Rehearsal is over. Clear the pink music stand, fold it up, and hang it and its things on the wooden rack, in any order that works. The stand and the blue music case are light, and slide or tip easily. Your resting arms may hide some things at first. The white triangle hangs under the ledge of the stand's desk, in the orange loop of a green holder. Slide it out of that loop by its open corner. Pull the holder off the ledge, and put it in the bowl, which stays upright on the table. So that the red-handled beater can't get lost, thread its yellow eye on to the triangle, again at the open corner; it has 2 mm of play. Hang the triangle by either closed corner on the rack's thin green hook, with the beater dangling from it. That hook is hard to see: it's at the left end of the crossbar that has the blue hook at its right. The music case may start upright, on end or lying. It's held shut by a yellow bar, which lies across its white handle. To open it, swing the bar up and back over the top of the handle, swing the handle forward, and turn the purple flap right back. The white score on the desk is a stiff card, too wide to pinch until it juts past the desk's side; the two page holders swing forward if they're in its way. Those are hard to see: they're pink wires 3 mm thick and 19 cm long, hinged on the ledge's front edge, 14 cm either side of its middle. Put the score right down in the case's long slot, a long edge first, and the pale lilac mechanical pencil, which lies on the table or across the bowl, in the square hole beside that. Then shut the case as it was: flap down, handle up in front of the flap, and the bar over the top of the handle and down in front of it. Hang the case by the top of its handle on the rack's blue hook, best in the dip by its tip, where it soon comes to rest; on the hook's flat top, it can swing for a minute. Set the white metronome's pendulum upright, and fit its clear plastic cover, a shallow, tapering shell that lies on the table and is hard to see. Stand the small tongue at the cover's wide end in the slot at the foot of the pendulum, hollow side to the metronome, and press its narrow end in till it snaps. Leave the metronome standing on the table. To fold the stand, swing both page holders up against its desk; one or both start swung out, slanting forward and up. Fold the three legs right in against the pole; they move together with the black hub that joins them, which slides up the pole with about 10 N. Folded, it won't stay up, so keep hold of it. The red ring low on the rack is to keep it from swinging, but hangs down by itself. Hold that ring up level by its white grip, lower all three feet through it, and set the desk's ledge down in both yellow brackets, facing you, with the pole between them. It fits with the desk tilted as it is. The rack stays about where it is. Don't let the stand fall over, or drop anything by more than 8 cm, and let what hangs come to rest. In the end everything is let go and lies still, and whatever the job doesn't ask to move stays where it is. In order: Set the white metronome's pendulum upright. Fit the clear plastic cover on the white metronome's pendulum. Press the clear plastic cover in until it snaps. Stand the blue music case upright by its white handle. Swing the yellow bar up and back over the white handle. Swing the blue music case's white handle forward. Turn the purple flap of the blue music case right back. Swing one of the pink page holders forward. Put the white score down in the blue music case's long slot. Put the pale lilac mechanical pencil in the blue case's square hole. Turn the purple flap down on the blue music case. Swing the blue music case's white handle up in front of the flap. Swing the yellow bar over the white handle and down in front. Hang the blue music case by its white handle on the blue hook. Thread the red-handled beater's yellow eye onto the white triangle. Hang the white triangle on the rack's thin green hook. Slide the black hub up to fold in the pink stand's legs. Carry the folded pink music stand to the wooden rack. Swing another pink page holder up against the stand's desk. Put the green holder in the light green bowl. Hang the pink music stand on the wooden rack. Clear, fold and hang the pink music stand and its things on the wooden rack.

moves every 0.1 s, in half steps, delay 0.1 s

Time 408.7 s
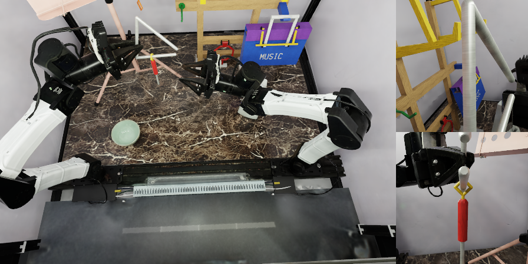C567 R486629354404477516517501599044 L461607361590488542543514411008

hold
hold
hold
hold
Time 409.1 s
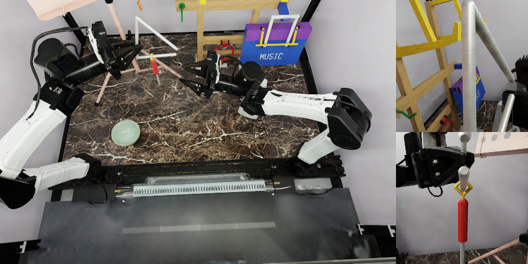C567 R486629354404477516517501599044 L461607361590488542543514411008

hold
hold
hold
hold
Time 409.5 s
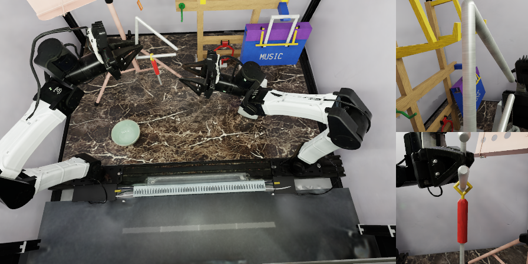C567 R486629354404477516517501599044 L461607360590488542543514411008

hold
hold
hold
hold
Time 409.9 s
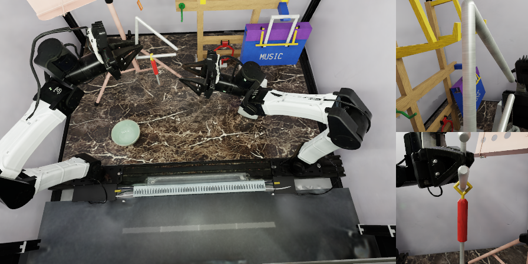C567 R486629354404477516517501599044 L461607360590488542543514411008

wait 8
R521520504499514502500 L512516522501498503493
R542540508499530502500 L523532541501498506493
R563554510499544502500 L532546561501496506493
R572540513503552507500 L539552573501496503493
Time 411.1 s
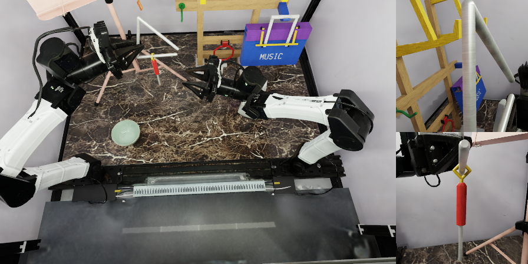C567 R489637354404481523522504597044 L462609363590490542543514411008

R556506513508544510500 L526534555
R557502511510542511500 L523526548506494499493
R562506511510544511500 L522524547508492498493
R559512507509540508500 L521522545508492498493
